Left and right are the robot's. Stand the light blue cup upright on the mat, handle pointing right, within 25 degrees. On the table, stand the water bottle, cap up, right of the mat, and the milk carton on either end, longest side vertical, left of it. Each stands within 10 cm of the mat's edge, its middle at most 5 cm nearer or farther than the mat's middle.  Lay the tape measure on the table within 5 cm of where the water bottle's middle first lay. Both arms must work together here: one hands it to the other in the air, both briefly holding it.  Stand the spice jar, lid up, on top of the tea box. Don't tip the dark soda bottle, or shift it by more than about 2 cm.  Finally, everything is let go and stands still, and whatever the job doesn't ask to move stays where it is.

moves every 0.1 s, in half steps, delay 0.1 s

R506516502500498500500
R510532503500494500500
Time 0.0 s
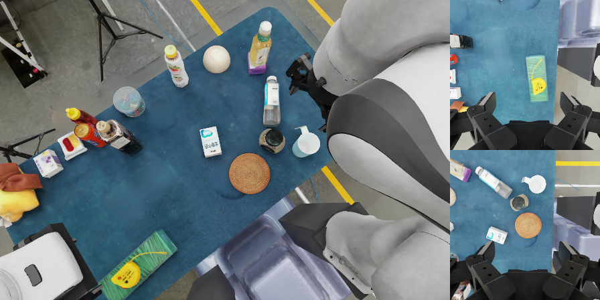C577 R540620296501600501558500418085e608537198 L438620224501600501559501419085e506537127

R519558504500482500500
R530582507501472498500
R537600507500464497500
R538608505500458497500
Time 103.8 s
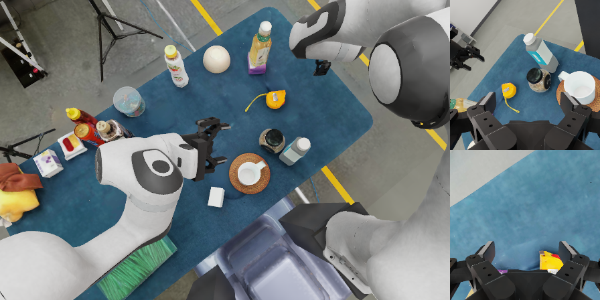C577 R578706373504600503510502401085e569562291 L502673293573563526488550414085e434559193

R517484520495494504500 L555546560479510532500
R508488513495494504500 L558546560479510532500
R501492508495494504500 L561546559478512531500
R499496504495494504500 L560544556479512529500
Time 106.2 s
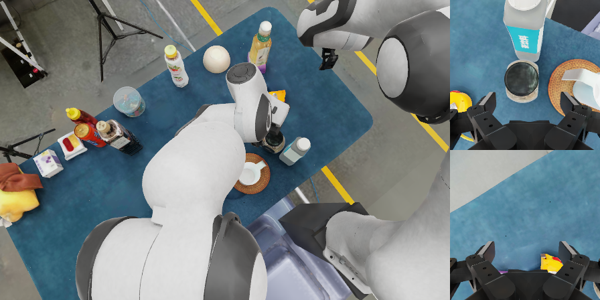C577 R581704376502600500513500401085e571562291 L535710310533593485454502411085e483579232

L505498516
L507498515498500506500
L505498514498500506500
L505498514
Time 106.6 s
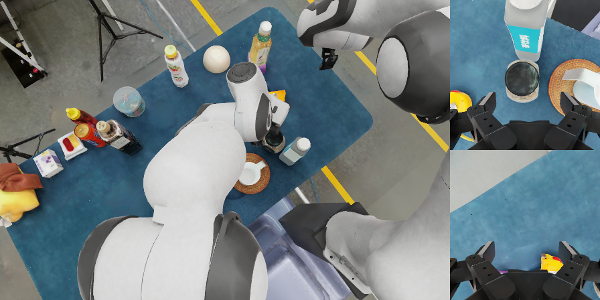C577 R581704376502600500512500401085e571562291 L535710310532593484454501411085e483579232

L505500511
L502500507
hold
hold
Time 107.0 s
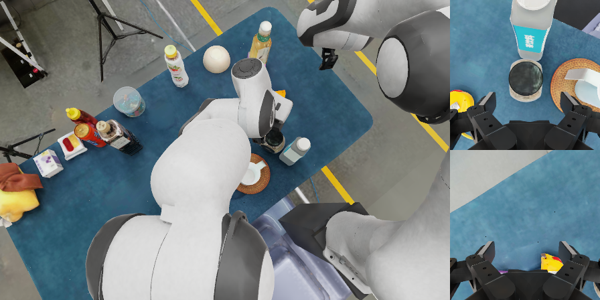C577 R581704376502600500512500401085e571562291 L536710312531594484454500411085e485580233

hold
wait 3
L504508501
L510518503498502499500
L520538507498504499500
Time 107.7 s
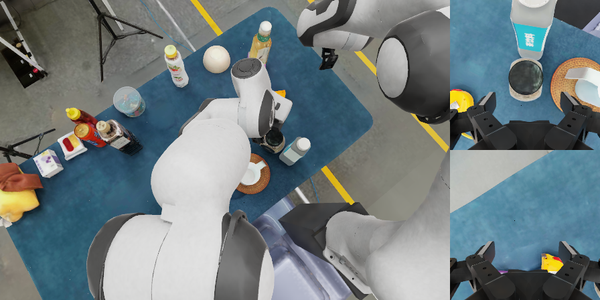C577 R581703377502600500512500401085e571562291 L536710312530594484454500411085e485581233

L529556511501506498500
L534572508501506498500
L534578505
L526572504
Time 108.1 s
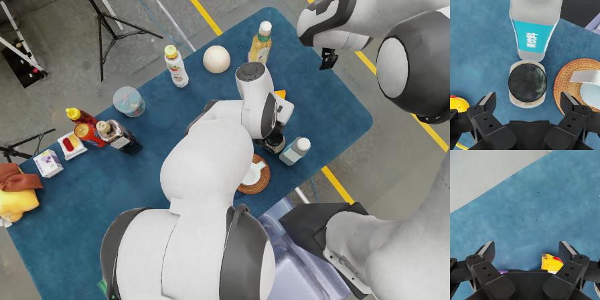C577 R581703377502600500512500401085e571562291 L539717311530594482452498413085e486586235

L521562508
L516550512
L513540512506500499500
L512532514506500499500
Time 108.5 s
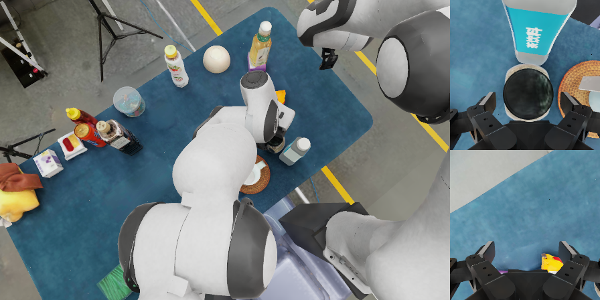C577 R581703377502600500512500401085e571562291 L542726310530593480451497413085e488593237

L511522513506500499500
L509518509507500500500
L505516504507500500500
L503516500507498500500
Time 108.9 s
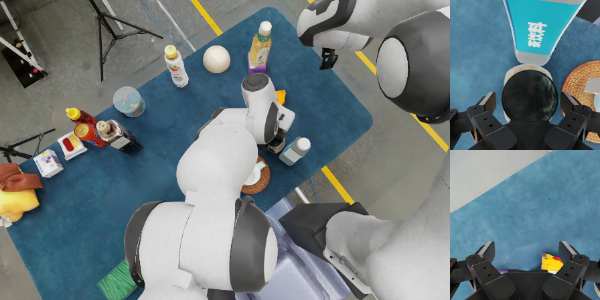C577 R581703377502600500512500401085e571562291 L543729310530593479450497413085e489596237

L502516497506498499500
L501512496506498499500
L502508497506500499500
L501504498506500499500
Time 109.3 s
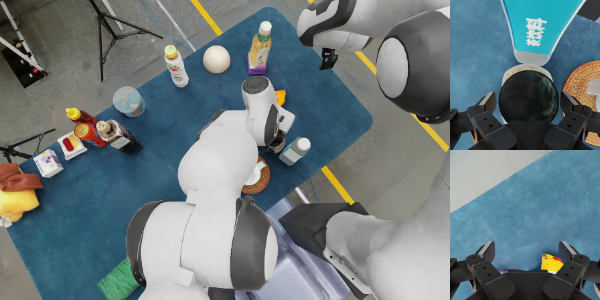C577 R581704377502600500512500401085e571562291 L543731309530593480450497413085e489597237

L502502501506500499500
L502502501506500499500
L502502501506500499460
L501502498506500499460
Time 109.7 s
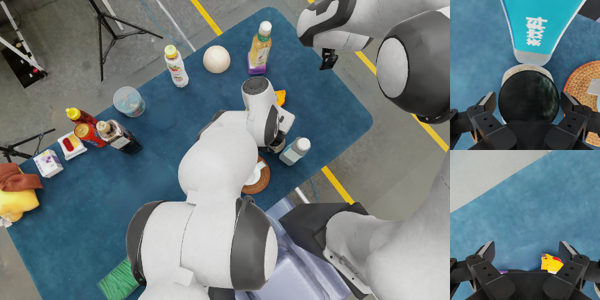C577 R581704376502600500512500401085e571562291 L543731309530593480451498413083e489597237

L500500497503500500460
L500498497503500500460
L498496499501500498460
L498496499500502500460
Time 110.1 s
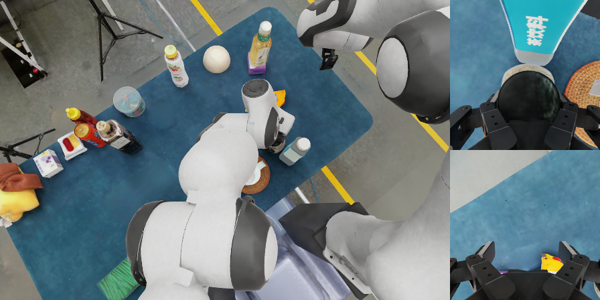C577 R581704376502600500512500401085e571562291 L543732309530594482451499413064e489597237

L498496499500502500460
L498496499
L498496499
L498496499
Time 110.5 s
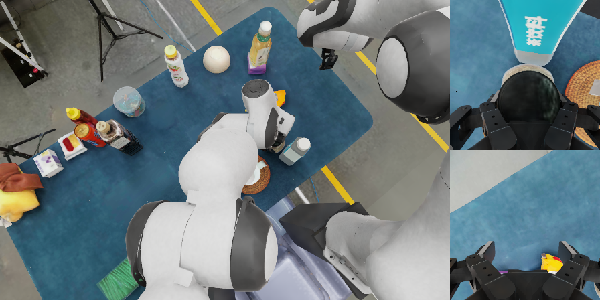C577 R581704376502600500512500401085e571562291 L543732309530594482451500413064e489597237

L498496499
L498496499
L498496499
L498496499
L499496502
L496480505
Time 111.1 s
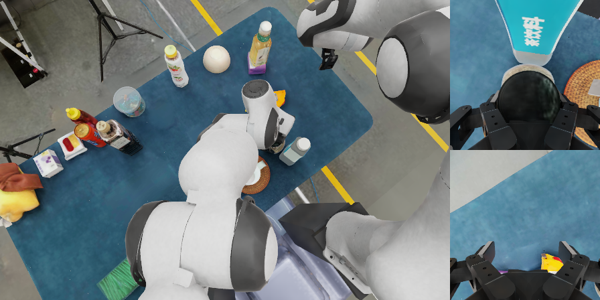C577 R581704376502600500512500401085e571562291 L543732309530594482450499413064e489597237

L494464505
L487434508
L484410508
L478382504
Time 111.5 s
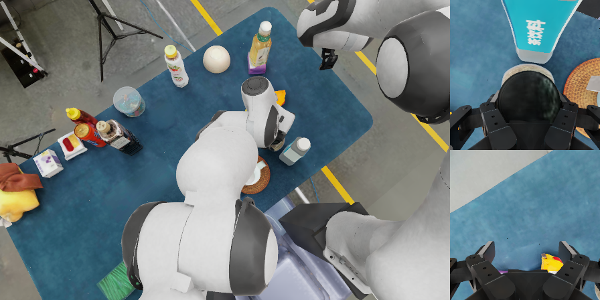C577 R581704376502600500512500401085e571562291 L542728311530594484450501413064e488593237

L476366500
L461366479496496499490
L451372459494492498490
L432386431494488498490
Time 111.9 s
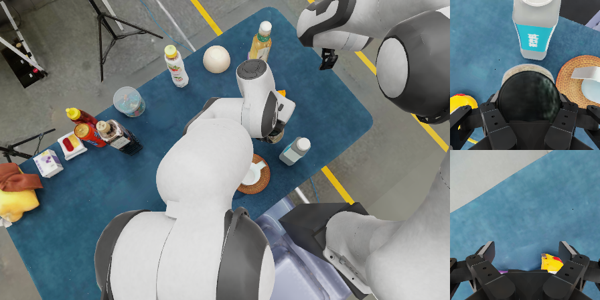C577 R581704376502600500512500401085e571562291 L537710313529594485450502413064e485581233

L423396409494484498490
L423414405494484498490
L431428408497486498490
L441438418500486497490
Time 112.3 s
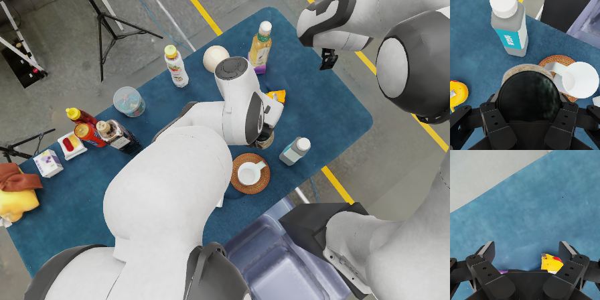C577 R581704376502600500512500401085e571562291 L525696304530594485455499411064e478565224

L466456441500490497490e493436445
L468460445502490497490e496442448
L466462448502490497490
L455460443502490497490
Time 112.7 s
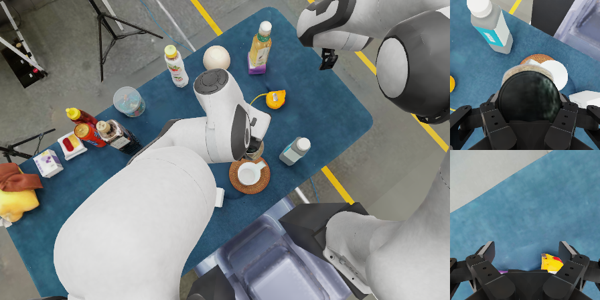C577 R581704376502600500512500401085e571562291 L516690293530594485459498409064e474555216

L465466457502492497490
L461466455504492498490
L460466453505490496490
L456464445504490495490
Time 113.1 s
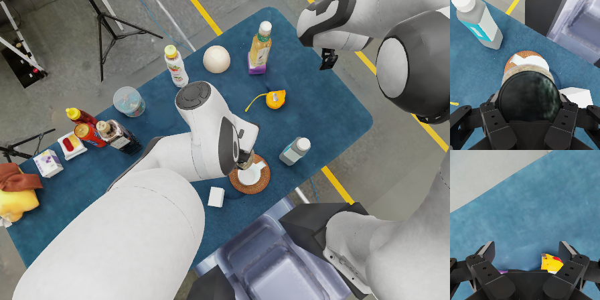C577 R581704376502600500512500401085e571562291 L508686285530594486463498407064e473548208

L466468458504492495490
L462468457504490498490
L461470455504490498490
L456468448504490498490
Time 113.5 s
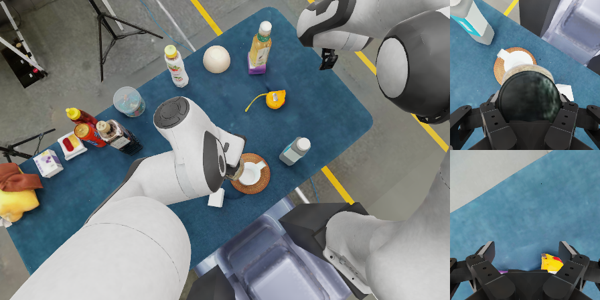C577 R581704376502600500512500401085e571562291 L500683277531594487467498406064e473542200

L468474462505492496490
L463474459505492496490
L460474456505490496490
L452474450504490498490
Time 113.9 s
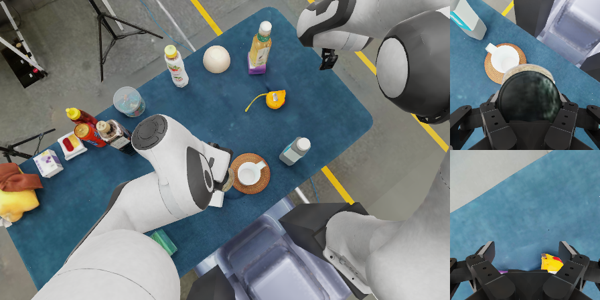C577 R581704376502600500512500401085e571562291 L493680269532594488470498405064e474538193

L464478464504492498490
L464478461504492498490
L461478459504492498490
L452478450504492498490
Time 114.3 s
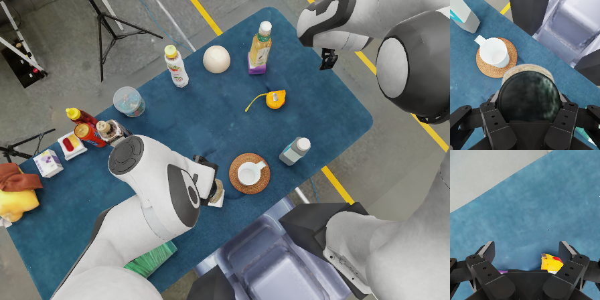C577 R581704376502600500512500401085e571562291 L485679260532594490474498403064e476535186

L464480464504492498490
L459480461502492497490
L457480457504492495490
L450480449504492495490
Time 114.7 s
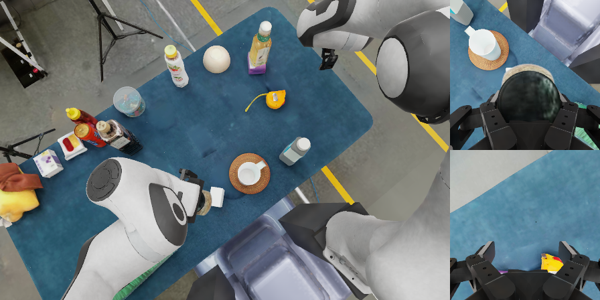C577 R581704376502600500512500401085e571562291 L477678252531595492478499402064e479532180

L463480463502494494490
L461482462502492494490
L459482461502492494490
L453484453502492494490
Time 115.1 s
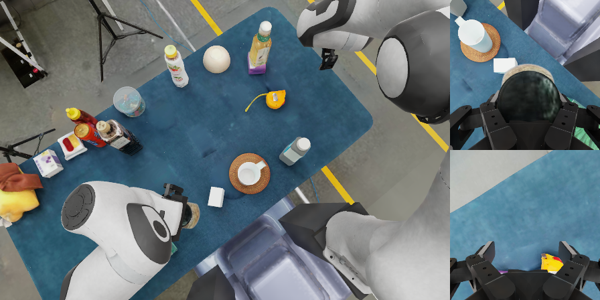C577 R581704376502600500512500401085e571562291 L469677243531595494482499402064e481531175

L464486464502494494490
L463488463502494494490
L459490461502492494490
L450492453502492494490
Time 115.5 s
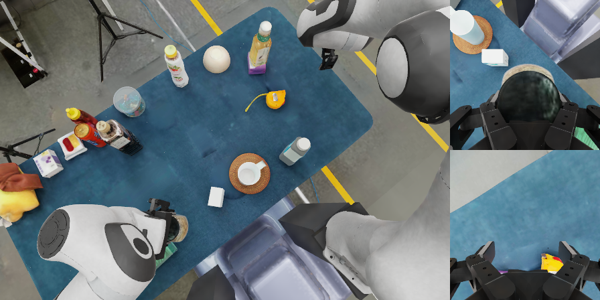C577 R581704376502600500512500401085e571562291 L461677235532595495486499401064e482530171

L460490466502494494490
L457494464504494495490
L454496461502494497490
L444500452501494496490
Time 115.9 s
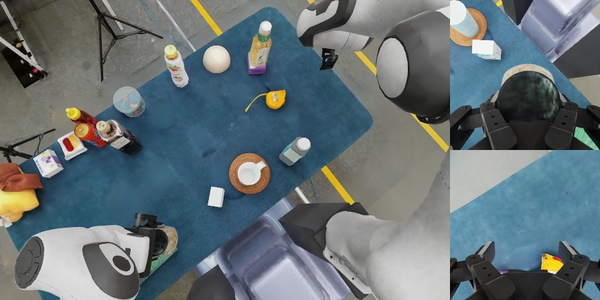C577 R581704376502600500512500401085e571562291 L454678227533594497490500400064e482530168

L453498466501496496490
L450504463501494496490
L447508461502494497490
L440514454502494497490
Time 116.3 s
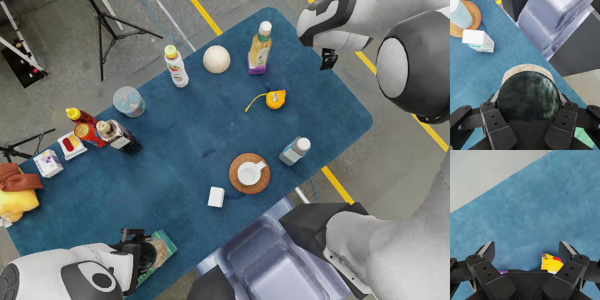C577 R581704376502600500512500401085e571562291 L447679218533594498494500400064e481529167

L450512466
L446522466501496498490
L442532465500496497490
L433542456500494497490
